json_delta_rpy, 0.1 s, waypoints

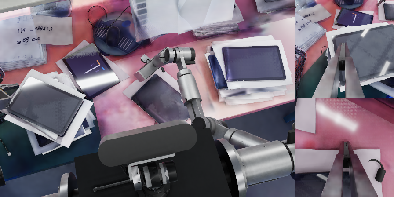R 561 -104 19, 37 22 -91, 52 -86 0, 0. L 498 384 219, 41 -50 -76, -77 -64 0, 0. Camera -84 31 1231, 39 -9 -92, -23 -97 0

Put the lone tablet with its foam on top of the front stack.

{"right": {"position": {"x": 7.8, "y": -1.8, "z": -6.0}, "rotation": {"roll": 0.1, "pitch": 0.5, "yaw": -0.3}}, "left": {"position": {"x": -0.4, "y": 0.0, "z": -0.8}, "rotation": {"roll": 0.2, "pitch": 0.4, "yaw": -0.2}}}
